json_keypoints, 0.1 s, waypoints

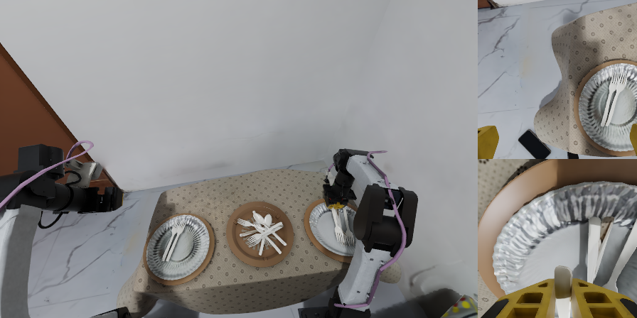R 345 -403 83, -13 1 -99, -13 -99 0, 10. L 279 360 303, 47 2 -88, 2 -100 -1, 94. Camera -47 -26 795, 69 -2 -73, -5 -100 -2
{"right": {"points": [360.4, -404.7, 201.7, 347.0, -388.2, 82.7, 343.1, -418.1, 82.8]}, "left": {"points": [222.9, 357.9, 408.8, 280.1, 302.7, 302.4, 277.6, 416.8, 303.0]}}

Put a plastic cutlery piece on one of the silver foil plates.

{"right": {"points": [368.3, -428.7, 153.9, 348.4, -414.8, 35.7, 347.8, -440.3, 35.5]}, "left": {"points": [222.8, 358.0, 408.9, 280.0, 302.6, 302.5, 277.4, 417.0, 303.1]}}
